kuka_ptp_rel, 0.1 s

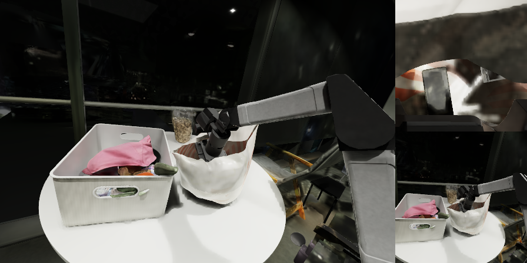R joints 10 117 90 -37 21 17, 452 26 103, 46 -29 -84, -27 -95 18, 50. Camera 88 404 415, 76 -58 -30, -55 -81 18

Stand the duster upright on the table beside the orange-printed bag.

PTP_REL {A1 -0.29, A2 1.08, A3 0.37, A4 1.38, A5 -2.28, A6 -1.38}
GRIP(68.2)
